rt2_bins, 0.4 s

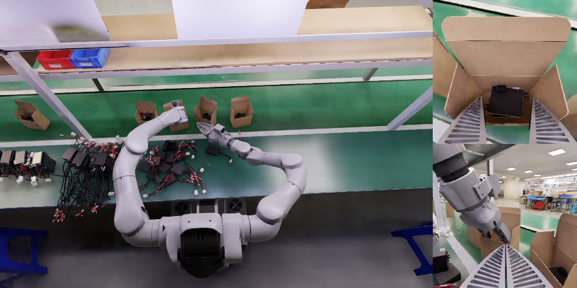R 669 32 148, 65 74 -15, 75 -66 0, 0. L 763 171 79, 52 16 -84, 30 -95 0, 80. Camera -139 -45 1310, 50 -2 -87, -4 -100 0

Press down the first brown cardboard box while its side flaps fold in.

0 133 173 126 128 128 128 255 126 129 172 128 127 126 116
